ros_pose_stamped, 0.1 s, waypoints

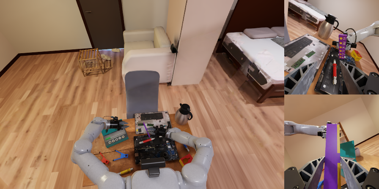R 433 -18 174, 19 97 16, 89 -10 -45, 29. L 477 154 212, 6 -94 -35, -87 -22 44, 43. Camera -90 41 1251, 66 -3 -75, -9 -100 -3
right_pose: {position: {x: 0.4334, y: -0.0180, z: 0.1744}, orientation: {x: -0.583, y: -0.281, z: -0.456, w: 0.610}}
right_gripper: {position: 0.0289}
left_pose: {position: {x: 0.4766, y: 0.1542, z: 0.2121}, orientation: {x: 0.717, y: -0.400, z: 0.312, w: 0.479}}
left_gripper: {position: 0.0434}

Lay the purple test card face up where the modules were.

right_pose: {position: {x: 0.4129, y: -0.0154, z: 0.2167}, orientation: {x: -0.541, y: -0.228, z: -0.485, w: 0.648}}
right_gripper: {position: 0.0000}
left_pose: {position: {x: 0.4533, y: 0.1295, z: 0.2156}, orientation: {x: 0.683, y: -0.367, z: 0.344, w: 0.529}}
left_gripper: {position: 0.0441}
